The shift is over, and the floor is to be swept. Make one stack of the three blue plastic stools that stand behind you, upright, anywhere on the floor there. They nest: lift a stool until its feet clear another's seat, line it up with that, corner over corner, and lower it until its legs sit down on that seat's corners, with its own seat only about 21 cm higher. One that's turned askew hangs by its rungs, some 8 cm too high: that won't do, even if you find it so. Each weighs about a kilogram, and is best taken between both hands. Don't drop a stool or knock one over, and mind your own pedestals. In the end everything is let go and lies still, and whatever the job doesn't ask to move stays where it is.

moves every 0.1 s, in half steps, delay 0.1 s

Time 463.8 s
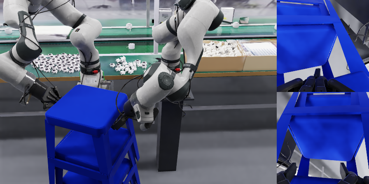C533 R477689483446578531459508409089e571585554 L416687509568572511518468593000e364583608

R438504497499498510500 L550486455489504481500
R438506497499498510500 L548486456489504483500
R440508499499500510500 L548486456489504483500
R440504499499498510500 L548484456491504484500
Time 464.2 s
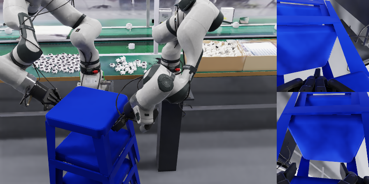C533 R477691483446578531459508409089e571586554 L416689509568572511518468593000e364584607

R440502499499498510500 L548480456491506484500
R442498497499498510500 L546478456491506484500
R442498497499498510500 L546478456491506484500
R442496497499498510500 L546478456491506484500
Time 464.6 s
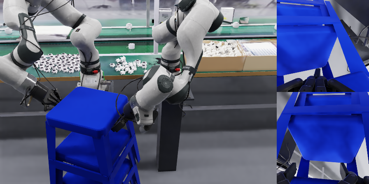C533 R476691483446578531459508409089e571586554 L416690509568573511518469593000e364584607

R442496497499498510500 L546478456491506484500
R442496497499498510500 L546478456491506484500
R442496497499498510500 L546478456491506484500
R458500490498498508500 L532484462491504486500
R473502481496498504500 L518488467491504489500
R499502474494496496500 L497490484498502498500
R524500467491496487500 L476492501504500508500
R550496461487498479500 L457492518509498516500
R568492457485498471500 L440490529513498525500
R562448459487498473500 L437448521511500523527
R548404464489500477500 L441408509509502520527
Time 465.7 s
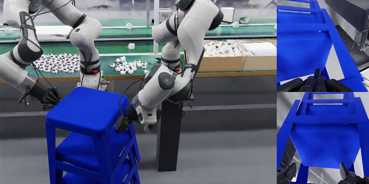C533 R483692480452583528460507408089e570584555 L412690513563576516518466592001e366581608

R536366470491502482500 L448374495505502518540
R531342474493502484500 L453352488503504514540
R525340477495500486500 L459350484503504510540
R521348479495500490500 L463354482502506508540e549458517
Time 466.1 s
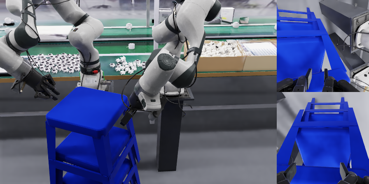C533 R489675475460588524460507408089e567576561 L405675516555581520519464591034e373574613

R513378485496500494500 L469380480502506504540e538468508
R507404488 L477400481500506502540
R498440492 L485432481500506500533
R492464496 L493454482498506498524
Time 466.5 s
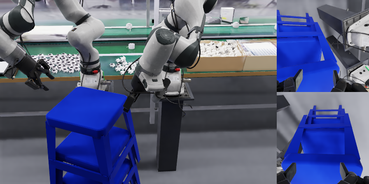C533 R492658473466592522461507408089e564570566 L401660516551583522521463591070e379569615

R488480497504498506500 L497466482496506496515
R486484499504498506500 L499472480496506494506
R484484497502498506500 L499472480496506494500
R484484497502500506500 L499472480496506494500
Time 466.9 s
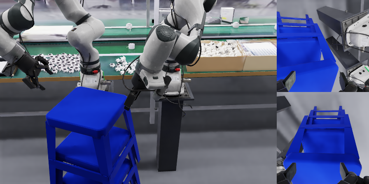C533 R493657473466592522461508408089e564570567 L400658516550584523521463590089e380568614

R486484495 L499474484496504496500
R490488497 L499482488
R492494498 L500490492
R496500498 L502496496
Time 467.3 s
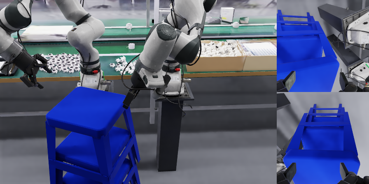C533 R491654473464591522461507408089e563570567 L400655514552583520523464590089e380568614

L504500498
R502504498 L504500500
R502504498 L504500500
R502504498 L504500500
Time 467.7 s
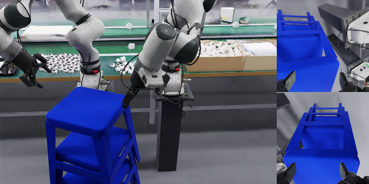C533 R491654473464591522461507408089e563570566 L400655514552583520523464590089e380568614

L504502500
hold
hold
hold
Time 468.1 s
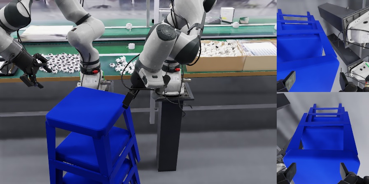C533 R491655473464591522461507408089e563570566 L400655514552583520522464591089e380568615

hold
hold
hold
hold
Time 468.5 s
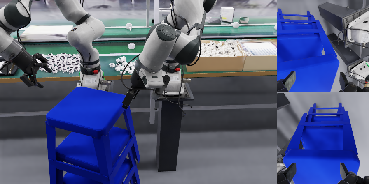C533 R491655473464591522461507408089e563570566 L400655514553583520522464591089e379568615

hold
hold
hold
hold
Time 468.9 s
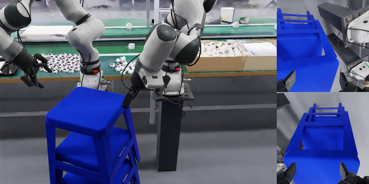C533 R491655473464591522461507408089e563570566 L400655514553583520522464590089e379568615

hold
hold
hold
hold
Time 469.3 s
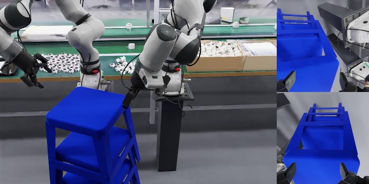C533 R491655473464591522461507408089e563570566 L400655514552583520522464590089e379568615

hold
hold
hold
hold
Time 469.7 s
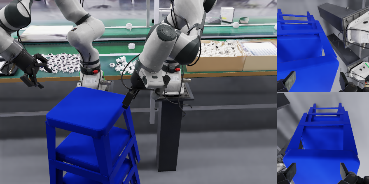C533 R491655473464591522461507408089e563570566 L400655514552583520522464591089e379568615

done
